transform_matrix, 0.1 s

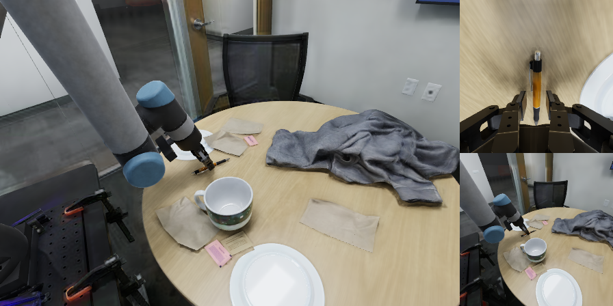R 513 121 28, 36 0 -93, 0 100 0, 26. Camera 316 -423 524, 35 69 -63, 86 -51 -8
matrix: -0.934 -0.001 0.357 0.513 -0.002 1.000 -0.001 0.121 -0.357 -0.001 -0.934 0.028; gripper: 0.026

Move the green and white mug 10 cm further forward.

matrix: -0.935 -0.001 0.355 0.505 -0.002 1.000 -0.001 0.115 -0.355 -0.002 -0.935 0.050
